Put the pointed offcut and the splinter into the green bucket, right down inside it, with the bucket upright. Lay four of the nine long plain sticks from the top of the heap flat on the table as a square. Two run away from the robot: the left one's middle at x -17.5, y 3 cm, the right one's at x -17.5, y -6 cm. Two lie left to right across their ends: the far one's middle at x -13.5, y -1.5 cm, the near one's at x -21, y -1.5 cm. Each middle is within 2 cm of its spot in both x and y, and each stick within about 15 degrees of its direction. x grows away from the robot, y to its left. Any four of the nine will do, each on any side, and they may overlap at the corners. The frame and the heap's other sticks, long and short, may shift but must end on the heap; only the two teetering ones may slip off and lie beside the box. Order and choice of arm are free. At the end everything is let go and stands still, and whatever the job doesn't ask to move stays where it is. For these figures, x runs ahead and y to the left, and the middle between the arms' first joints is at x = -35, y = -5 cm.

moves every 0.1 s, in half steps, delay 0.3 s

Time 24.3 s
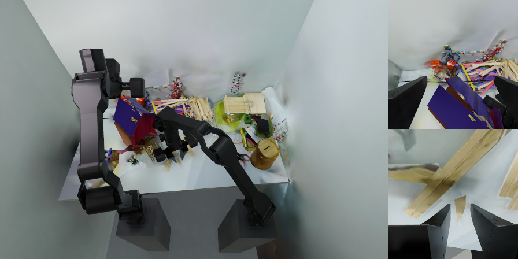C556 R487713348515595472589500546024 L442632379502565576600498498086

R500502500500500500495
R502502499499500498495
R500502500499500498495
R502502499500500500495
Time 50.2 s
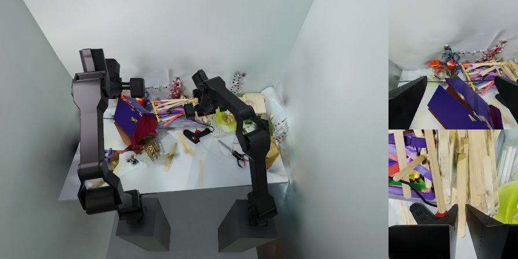C556 R514690396493597524596500527007 L442632379502565576600498498086

R502468492
R503468493
R501468494
R501468494
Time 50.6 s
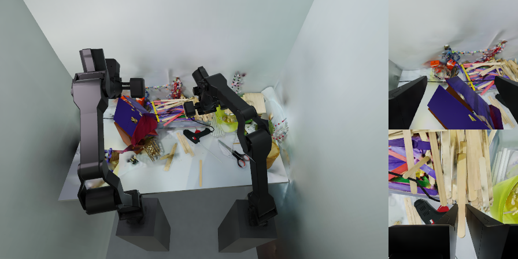C556 R515686395493597524596500527007 L442632379502565576600498498086

R500466493
R503466493
R502480496
R500490500
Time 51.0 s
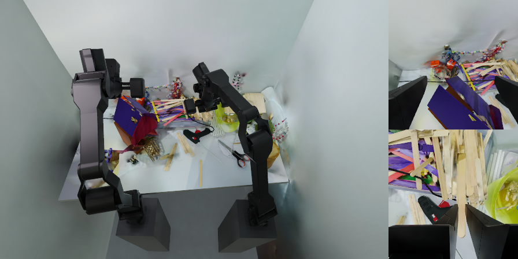C556 R515680393493597524596500527007 L442632379502565576600498498086

hold
hold
hold
hold
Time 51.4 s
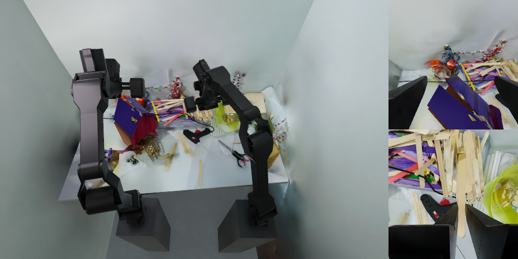C556 R515676393493597524596500527007 L442632379502565576600498498086

R494502494
R477512479497504499500
R455524460496508500500
R437532438496510500500
R428544420496512500500
R426550402497514499500
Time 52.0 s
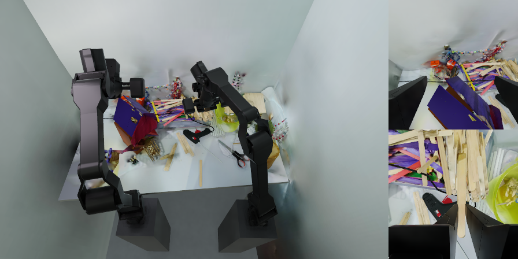C556 R512678390494597523597500526007 L442632379502565576600498498086

R428556387497516499500
R439558378499516498500
R451558375500516500500
R466556375502516499500
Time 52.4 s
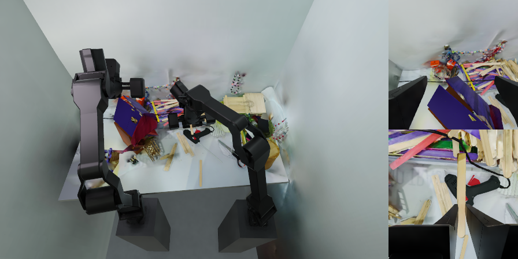C556 R498687373496598521599500517007 L442632379502565576600498498086

R481554384503516501500
R490546395503514501500
R498538414504512502500
R504526439504508502500
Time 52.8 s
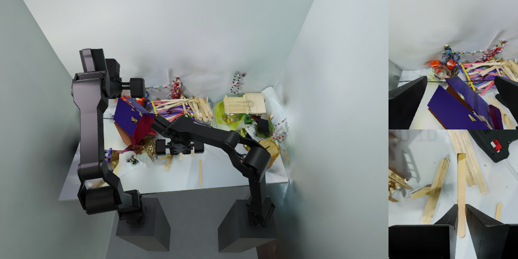C556 R489698348500598522600499506007 L442632379502565576600498498086

R505516464
R503506486
R501500497
hold
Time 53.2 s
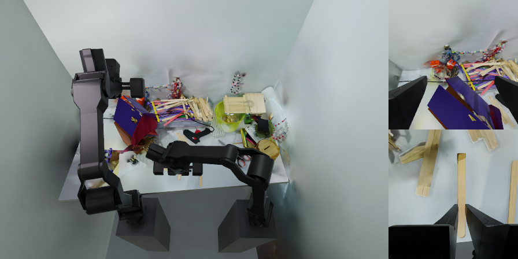C556 R489705332501597525600500499007 L442632379502565576600498498086

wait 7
R498510501
R498520501
R501524502
R502522499
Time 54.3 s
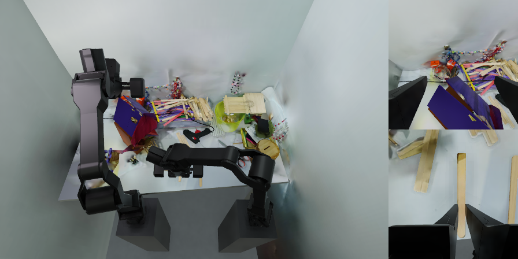C556 R489705331500597525600500499007 L442632379502565576600498498086

R500516500
R500514500
R500514500
R500516500
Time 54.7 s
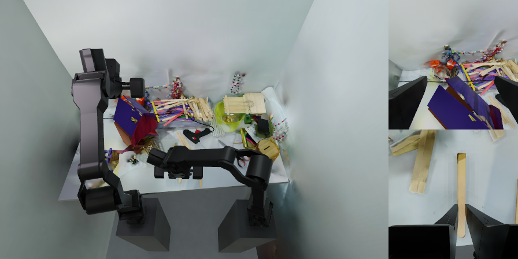C556 R489709331500597525600500499007 L442632379502565576600498498086

R500512500
R500506500500500500514
R500504500499500498511
R500502500499500498505
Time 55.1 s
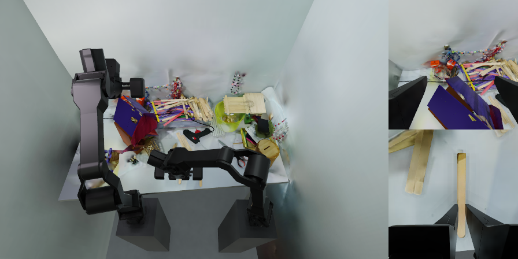C556 R489712331500597525600500499007 L442632379502565576600498498086

hold
R500500500500500500505
hold
hold
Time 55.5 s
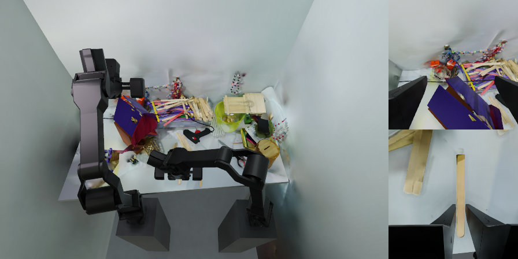C556 R489713331501597525600499499015 L442632379502565576600498498086

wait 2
R503488501
R502476499
R500480500
R497482499
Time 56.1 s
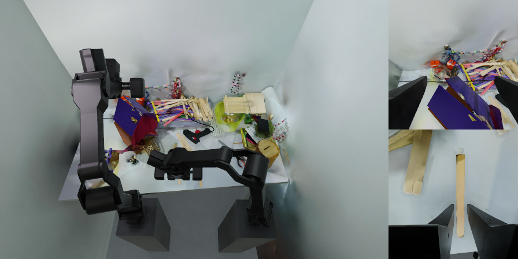C556 R489712331501597525600499499016 L442632379502565576600498498086

R500482500
R498484501
R498494501
hold
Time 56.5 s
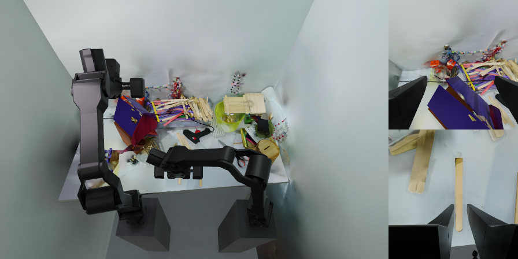C556 R489709331501597525600499499016 L442632379502565576600498498086

hold
R498498504
R496494517498498501500
R493486533498492501500
R492482550498488501500
R492476566498484501500
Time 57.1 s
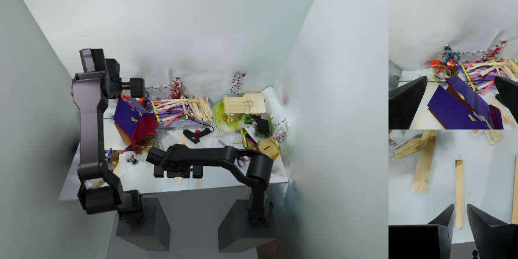C556 R489707332501597525600500499016 L442632379502565576600498498086

R496472580499482503500
R504468592499480503500
R510466602501478502500
R519462609502476503500
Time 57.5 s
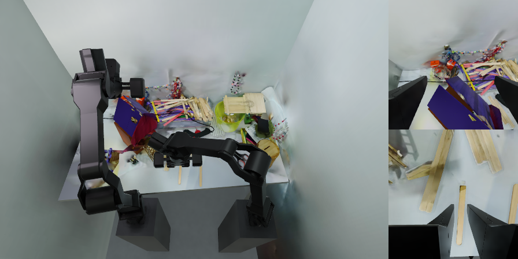C556 R488703343498597523600501507016 L442632379502565576600498498086

R527462611505476504500
R538460609507476503500
R543460605508476502500
R548462598510478501500
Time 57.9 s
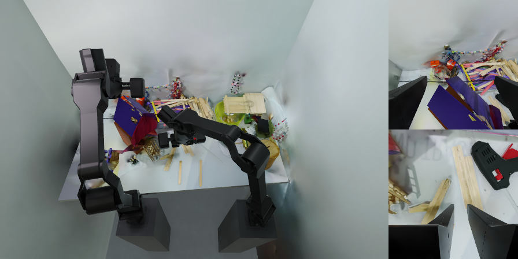C556 R491697364492597523597503522016 L442632379502565576600498498086

R550468587509480499500
R549470573509482499500
R543474560507484500500
R533482545506488498500
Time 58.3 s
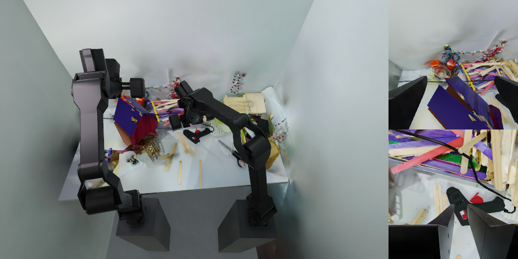C556 R500689384487596527593502537016 L442632379502565576600498498086

R520490525504494500500
R505496508
hold
hold
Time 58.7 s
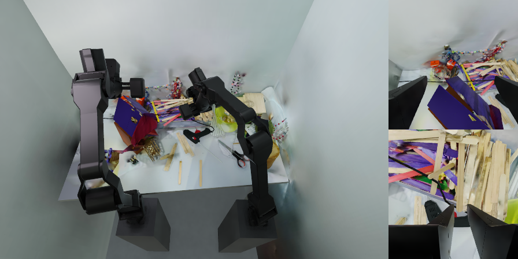C556 R508685395485594530589500546016 L442632379502565576600498498086

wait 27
R499512498500502500500
R496524500500504500500
R494532499499506498500
R493528500500508500500
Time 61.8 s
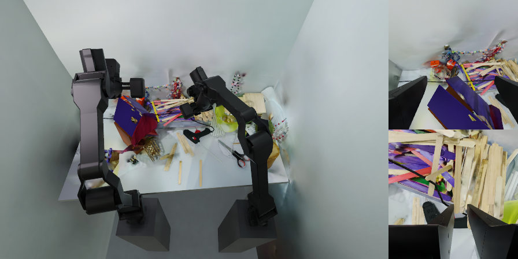C556 R508685396484594530589500546016 L442632379502565576600498498086

R497526499
R497528499
R497518499
R500508500499500498495
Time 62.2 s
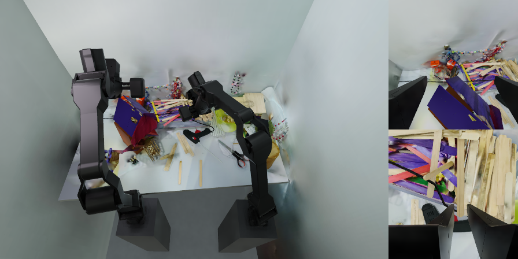C556 R507690396485594531590500543016 L442632379502565576600498498086

R502502499499500498495
R499502498500500500495
R500502500500500500495
R500502500500500500495
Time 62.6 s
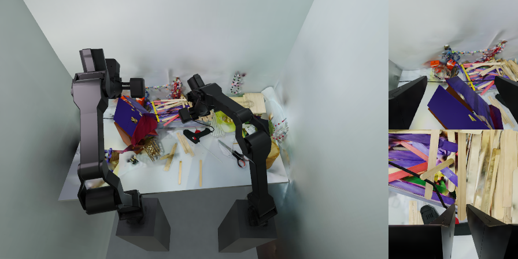C556 R507693396486594531591500542012 L442632379502565576600498498086

R500500500500500500495
R500502500500500500495
R500500500500500500495
R505498492500500500506
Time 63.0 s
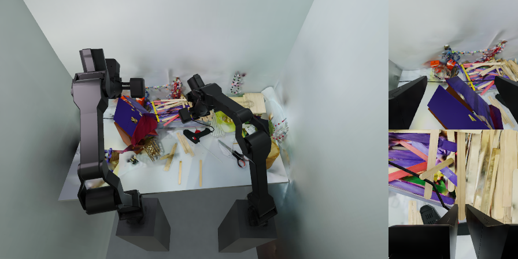C556 R507693396486594531591500542007 L442632379502565576600498498086

R506498487
R504500488
R505492490505500504500
R508486486510500505500
R507478489521500510500
R505474492527500513500
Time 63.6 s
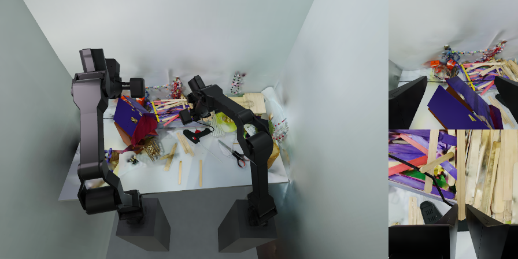C556 R508693393486594531591500542007 L442632379502565576600498498086

R502470496530502514500
R503472498527502513500
R502482499517500508500
R503494501506500501500
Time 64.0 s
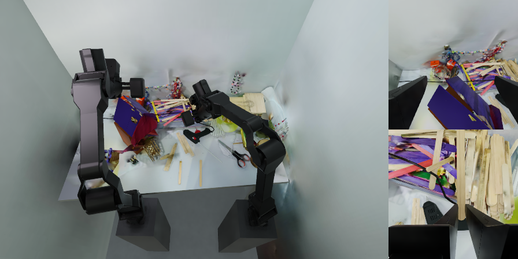C556 R509688391479587544591500542007 L442632379502565576600498498086

hold
hold
hold
hold
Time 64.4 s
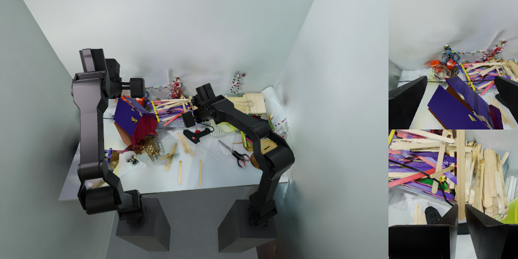C556 R509685391475581553591500542007 L442632379502565576600498498086

hold
R496504490500496500500
R493510467497484495500
R486522433494468490500
R483532402491452486500
R487542378491440482500
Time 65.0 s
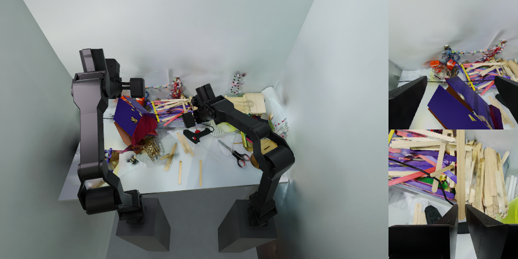C556 R509686390475582552590500544007 L442632379502565576600498498086

R494546359489432483500
R500550351490428485500
R508550348490428488500
R517548354491430489500
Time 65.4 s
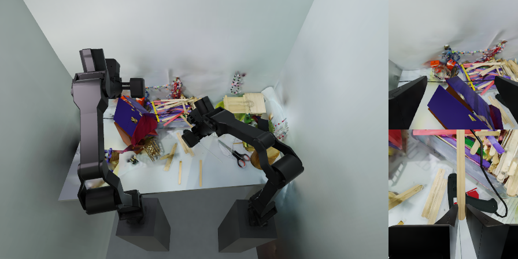C556 R506692369468587537569495572007 L442632379502565576600498498086

R523544367492436491500
R525538390494446494500
R523530417494458499500
R515518448496474500500
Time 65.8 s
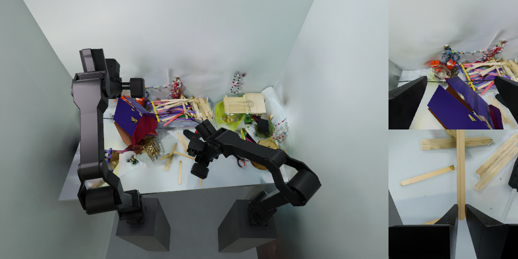C556 R508701340463592513526497596007 L442632379502565576600498498086

R506506480497490499500
R501500494
hold
hold
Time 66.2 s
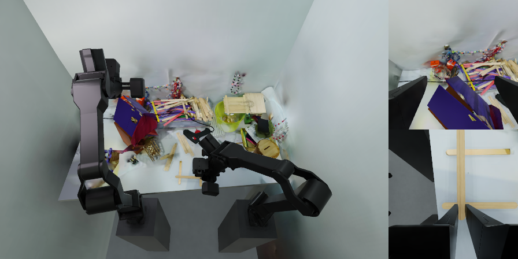C556 R511706326462592501501500600007 L442632379502565576600498498086

hold
R500510500
R500518500
R500520500
R500518500
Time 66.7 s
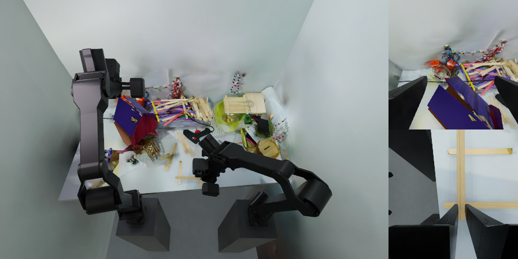C556 R511706325462593500501500600007 L442632379502565576600498498086

R500518500
R500516500
R501512502
R500508500
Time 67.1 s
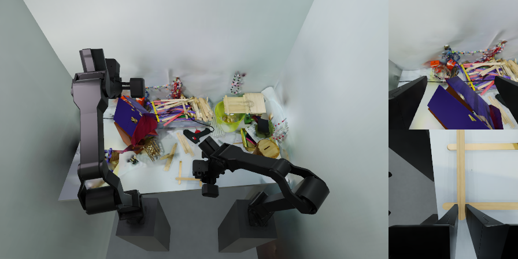C556 R511710325462593500501500600007 L442632379502565576600498498086

R500504500500500500514
R500502500500500500511
R500502500500500500505
hold
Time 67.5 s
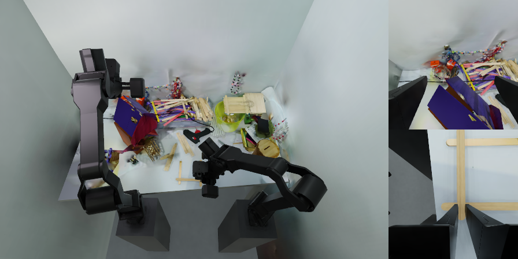C556 R511712325462593500501500600009 L442632379502565576600498498086

R500500500500502500505
hold
hold
hold
